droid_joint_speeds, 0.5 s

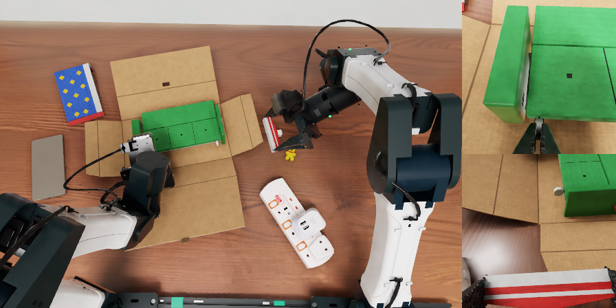R joints 6 132 99 -70 -53 -105, 380 -89 89, -21 78 -60, 97 26 1, 83. L joints -23 93 18 33 -26 -24, 327 201 41, 79 17 -59, 22 -98 1, 5. Camera 43 1 750, 39 1 -92, 2 -100 -1

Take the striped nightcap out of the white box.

[0.00, 0.00, 0.00, 0.00, 0.00, 0.00, 0.34, 0.00, 0.00, 0.00, 0.01, -0.01, 0.00, 0.75]
